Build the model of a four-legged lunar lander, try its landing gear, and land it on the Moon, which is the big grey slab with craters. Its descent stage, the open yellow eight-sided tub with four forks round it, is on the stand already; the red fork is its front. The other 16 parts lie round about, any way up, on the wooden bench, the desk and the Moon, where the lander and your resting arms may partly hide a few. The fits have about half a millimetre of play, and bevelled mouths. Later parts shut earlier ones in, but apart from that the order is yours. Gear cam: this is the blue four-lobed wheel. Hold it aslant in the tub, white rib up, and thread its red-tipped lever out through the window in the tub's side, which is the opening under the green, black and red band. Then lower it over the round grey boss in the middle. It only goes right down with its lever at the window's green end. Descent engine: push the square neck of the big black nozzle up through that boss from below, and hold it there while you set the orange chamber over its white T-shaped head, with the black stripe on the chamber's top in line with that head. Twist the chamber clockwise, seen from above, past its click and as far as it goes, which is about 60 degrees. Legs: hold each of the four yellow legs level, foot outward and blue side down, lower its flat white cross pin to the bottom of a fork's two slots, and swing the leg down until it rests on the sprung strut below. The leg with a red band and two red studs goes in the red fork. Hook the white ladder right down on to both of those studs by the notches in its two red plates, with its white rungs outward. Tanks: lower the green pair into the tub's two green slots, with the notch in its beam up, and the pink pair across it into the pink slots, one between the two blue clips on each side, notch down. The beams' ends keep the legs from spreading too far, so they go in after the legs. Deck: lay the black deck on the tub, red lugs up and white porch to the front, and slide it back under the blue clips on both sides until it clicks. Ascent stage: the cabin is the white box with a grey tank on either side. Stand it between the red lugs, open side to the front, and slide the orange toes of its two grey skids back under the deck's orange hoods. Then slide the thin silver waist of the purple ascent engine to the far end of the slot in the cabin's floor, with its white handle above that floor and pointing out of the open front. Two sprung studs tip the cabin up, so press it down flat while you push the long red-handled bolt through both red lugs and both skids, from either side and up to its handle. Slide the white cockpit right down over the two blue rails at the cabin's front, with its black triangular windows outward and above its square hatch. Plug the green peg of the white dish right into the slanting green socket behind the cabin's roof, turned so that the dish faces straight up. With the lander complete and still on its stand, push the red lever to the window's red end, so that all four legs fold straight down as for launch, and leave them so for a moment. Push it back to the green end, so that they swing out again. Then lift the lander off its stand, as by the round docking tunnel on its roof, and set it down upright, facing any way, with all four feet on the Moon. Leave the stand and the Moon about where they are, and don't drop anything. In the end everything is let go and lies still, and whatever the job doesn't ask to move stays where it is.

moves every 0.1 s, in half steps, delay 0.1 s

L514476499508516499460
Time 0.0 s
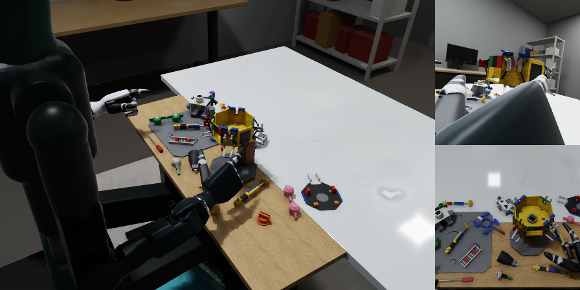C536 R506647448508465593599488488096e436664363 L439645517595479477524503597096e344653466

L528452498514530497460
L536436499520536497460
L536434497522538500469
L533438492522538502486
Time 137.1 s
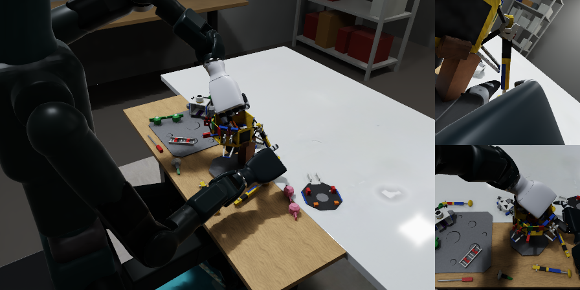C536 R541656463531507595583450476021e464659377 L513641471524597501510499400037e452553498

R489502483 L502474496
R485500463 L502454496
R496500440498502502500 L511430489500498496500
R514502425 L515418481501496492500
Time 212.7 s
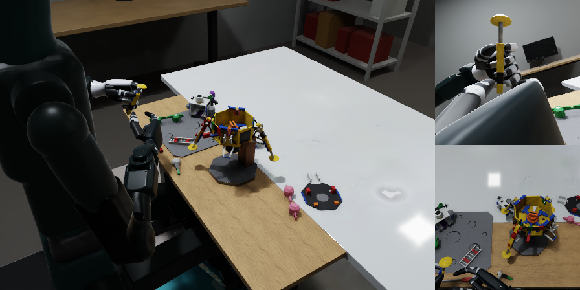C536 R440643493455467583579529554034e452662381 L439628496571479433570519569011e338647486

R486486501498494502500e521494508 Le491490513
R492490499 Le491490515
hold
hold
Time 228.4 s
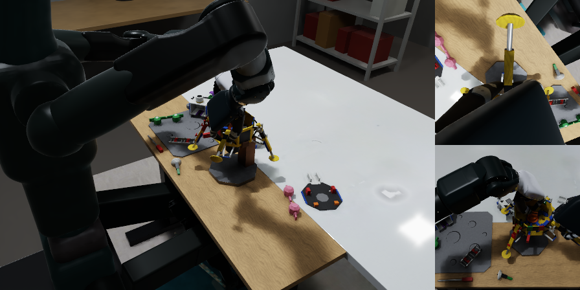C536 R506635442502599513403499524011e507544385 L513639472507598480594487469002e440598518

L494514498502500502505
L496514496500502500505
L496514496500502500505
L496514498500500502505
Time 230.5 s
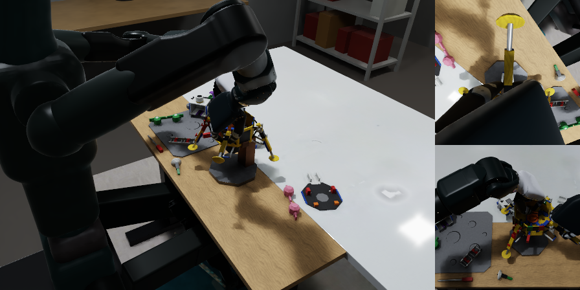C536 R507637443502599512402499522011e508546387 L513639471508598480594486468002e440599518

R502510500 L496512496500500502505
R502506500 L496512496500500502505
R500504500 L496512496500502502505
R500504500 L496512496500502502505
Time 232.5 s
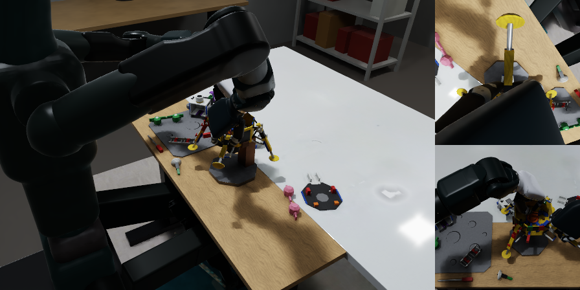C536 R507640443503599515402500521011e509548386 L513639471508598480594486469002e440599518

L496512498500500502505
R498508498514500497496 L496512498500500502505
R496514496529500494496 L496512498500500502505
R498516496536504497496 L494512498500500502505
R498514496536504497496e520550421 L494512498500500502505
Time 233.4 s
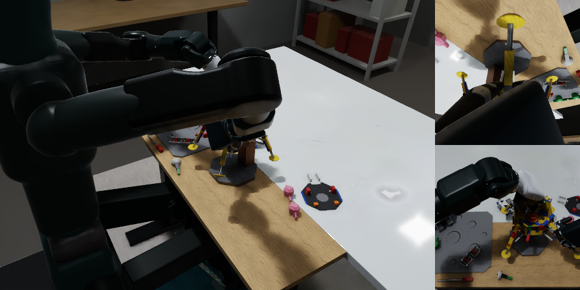C536 R507643445512585551402502520011e513560368 L514639472508598480594486469002e440599518

R500512500534504497496e505578432 L494512496500502502505
R500512500536504497496e501588430 L494512496500502502505
R500514498538506499496 L494512496500502502505
R500516498536506499496 L494512496500502502505
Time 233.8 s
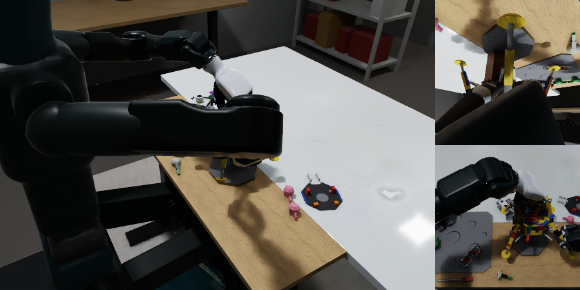C536 R508645446517569570402503520011e514573357 L514639472508598480594486469002e440599518

R500514500534504499496 L494512496500502502505
R500514500534504499496 L494512496502502502505
R500518498536504501496 L494512496502502502505
R498520498536504503496e432672437 L494512494500502502505
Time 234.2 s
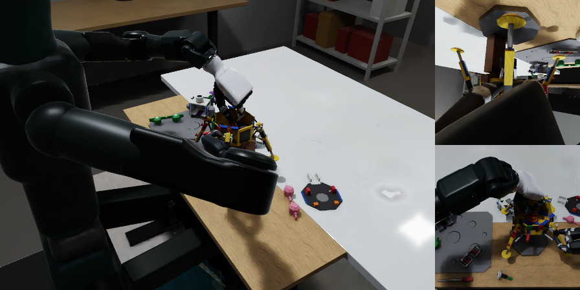C536 R508645447520548585402506520011e511592348 L514638472508598480594486469002e440599518

R492526493521506508496 L494514494500502504505
R491530491507508513496 L492516493500502504505
R494514496502502506496 L494514496500500504505
L496510498500500502505
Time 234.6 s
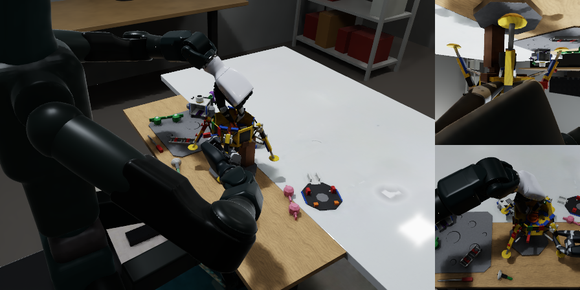C536 R508647448521537591402502522011e504610341 L514639471508598480594486468002e440599518

L494510498500500502505
L494510500500500502505
L494510500502500502505
L496510500502500502505
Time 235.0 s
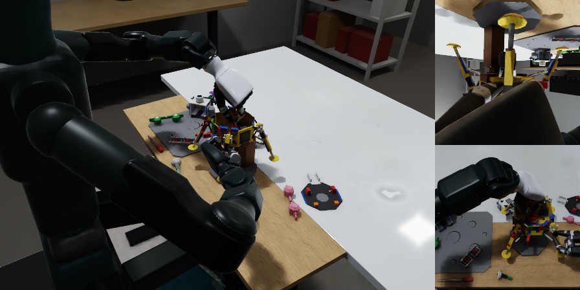C536 R508647448521536591402502522011e504610341 L514639471508598480594486469002e440599518

R500500500500500500540 L498498498500502502505
R500502498500500500540 L502486496500502500505
R500502498500500500537 L502458504498500498505
R498498500500500500522e485526491 L501432512496498498505
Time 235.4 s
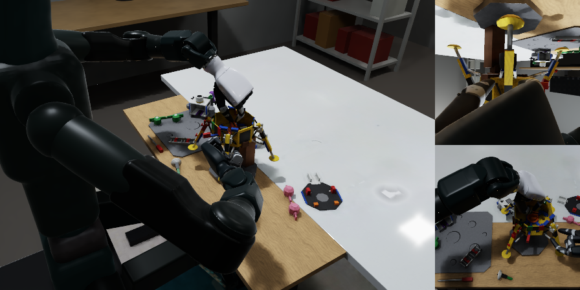C536 R508647447521536591403502522040e503611341 L513638471507598480594487469002e440598518

R495492486500500500511e478524476 L504420532494492496505
R486500469498500504505 L504420550492488495505
R487498461 L500426556490488495505
R506452466502504500500e479488456 L495414564488486493505
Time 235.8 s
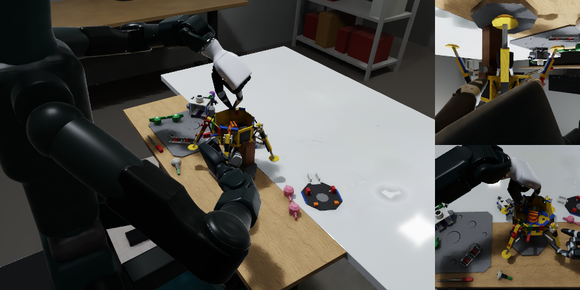C536 R506646445520536591402501521053e501613338 L512627476508596475595486473002e438592522

R516412473506508502500e479480454 L493402570486484493505
R519398489509512509500 L489392571485482491505
R522394506513512511500 L487388567485482489505
R530386526517514515500 L481388565485484489505e453442541
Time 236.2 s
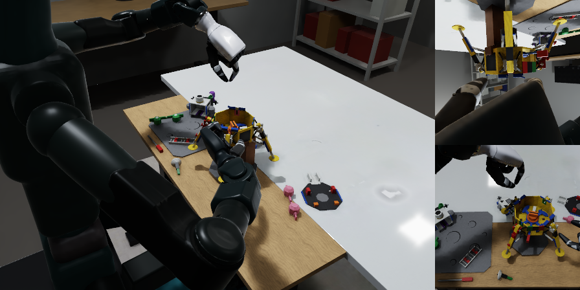C536 R509628443524532592404491528053e499610333 L509608489514592465597480486002e430585530

R535380541519514517500e514502523 L478386559485484487505e451440539
R532386551518512521500e519512540 L477382561485484485505
R528396558520512530500 L472382552483486485505
R525408564518510529500 L469382546483486485505
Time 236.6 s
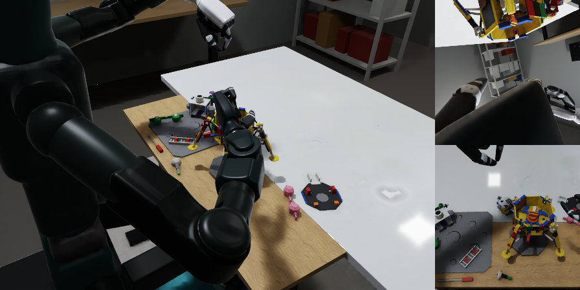C536 R516610450529527592411472537053e502608337 L504591497521587456597474496002e423577536

R525408568520510528500 L465384546485486485505
R519426564514508525500 L465398538487490485505
R512440557510504523500 L466410530489492485505e453460519
R510446553510504523500 L468420524489492487505e453462517
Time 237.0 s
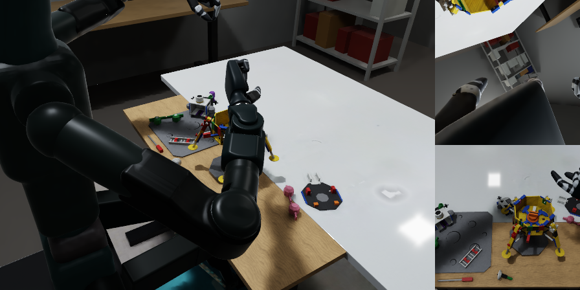C536 R522598461531525592423451540053e507610348 L498573504531580448594467506002e415571540

R512448559508504527500 L483446519495494490505
R509452569506504529500 L493470510500498494505
R504456554507502519500 L498484500500500496505
R496462558505502520500 L498488498500500496505
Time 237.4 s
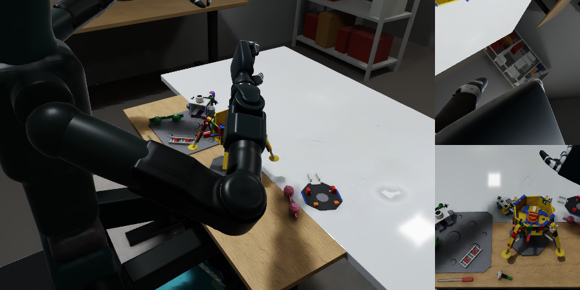C536 R525592472531529591436435542053e510609360 L494566507536577447593464511002e410567541

R497468568502504530500 L498488498500500496505
R492468558502500522500e514478559 L500488498500500496505
R483472561501498520500e512472561 L500490498500500498505e490484501
R487474567498502524500 L500492498500500498505e490484501
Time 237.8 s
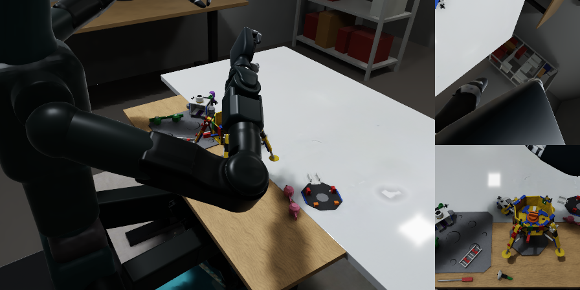C536 R525590483527536589451425545053e512608372 L495565507536577447593464510002e410567541

R488470557501502520500 L500496504500500500505
R471480562499498520500 L500498502500500500505
R469490568494500526500 L500500500500500500505
R467492562494498522500e497474564 L500500500500500500505
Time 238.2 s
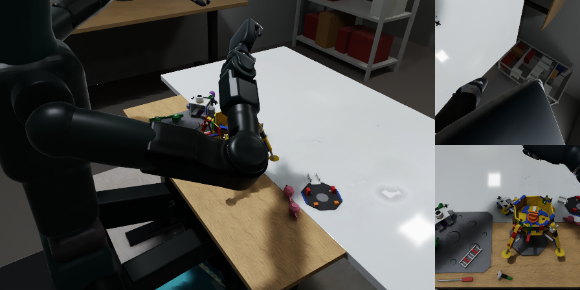C536 R525589494524544586467420550053e513605384 L495564507537577447592463510002e409565541

R457492563493496520500e495470564 L500500500500500500505
R461492561491500519500 L500500500498500500505
R460490559493498520500 L500500500500500500505
R448500558491496519500 L500500500500500500505
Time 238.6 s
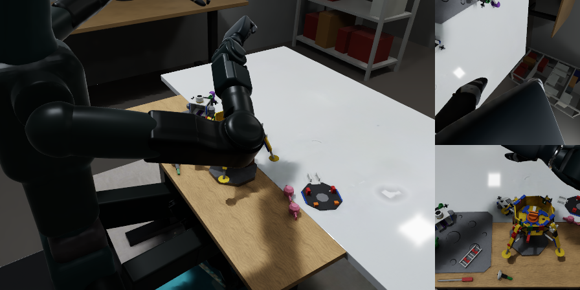C536 R519593505517555581480421558053e512601396 L494564507536576447592463510002e409565541

R446510556487498519500 L500500500500500500505
R442510556487498519500 L500500500500500500505
R438510552487498517500 L500500500500500500505e492490501
R434514547485498517500 L500500500500500500505e492490501
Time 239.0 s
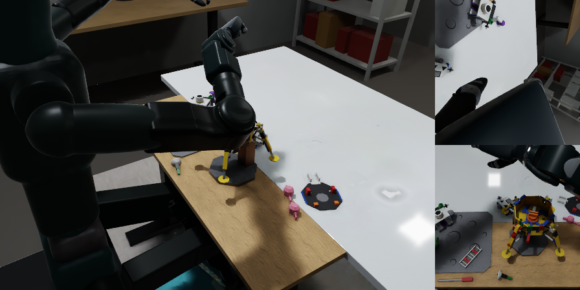C536 R511598514510567574492427568053e508598408 L495565507536576447592463510002e409565541

R432518547485498517500 L498500502502500500505
R433520543485498517500 L500498500500500500505
R429524537483498517500 L500500500500500500505
R429528535483498515500 L500500500500500500505
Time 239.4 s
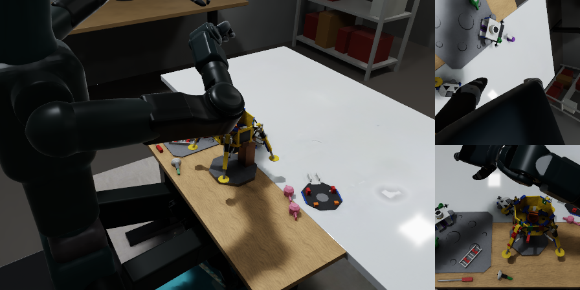C536 R501605521503578563501437578053e503596419 L494564507536577447592463510002e408564542

R450512526491498509500 L500500500500500500505
R448516520491498509500 L500500500500500500505
R445528516485500511500 L500500498498500500505
R439538518481500513500 L500500500500500500505
